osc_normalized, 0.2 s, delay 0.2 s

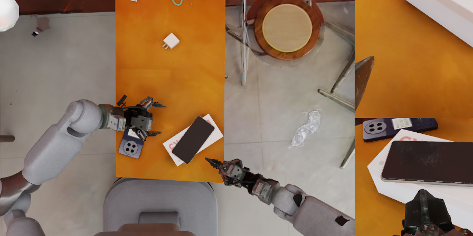R 266 -187 98, 39 75 -53, 90 -44 3, 0. L 400 -42 74, 0 -74 -67, -95 20 -22, 88. Camera 338 -90 1254, 6 0 -100, -1 -100 0

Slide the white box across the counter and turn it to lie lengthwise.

[-0.010, -0.001, -0.029, -0.043, 0.035, 0.069, 1.00, -0.020, -0.043, 0.002, 0.073, 0.027, -0.217, -1.00]
